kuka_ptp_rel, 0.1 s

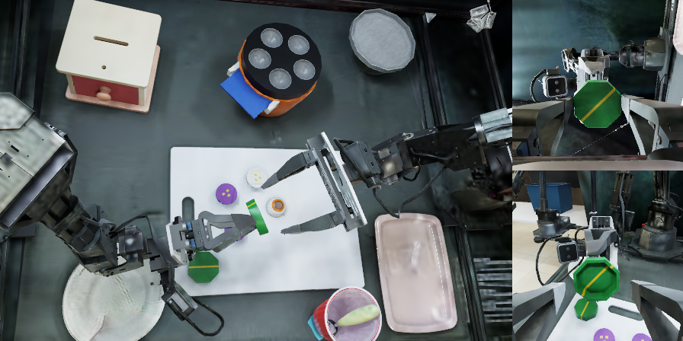R joints 3 -1 42 -31 -31 24, -89 13 188, -33 91 -25, 94 33 -2, 66. L joints -35 25 52 -41 -96 104, -109 55 170, 12 -96 26, 10 -25 -96, 52. Camera -249 213 854, 30 -24 -92, -7 -97 23

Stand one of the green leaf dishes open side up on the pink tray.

R: PTP_REL {A1 -0.02, A2 0.07, A3 -0.01, A4 0.00, A5 -0.03, A6 -0.02}
R: GRIP(66.7)
L: GRIP(39.7)
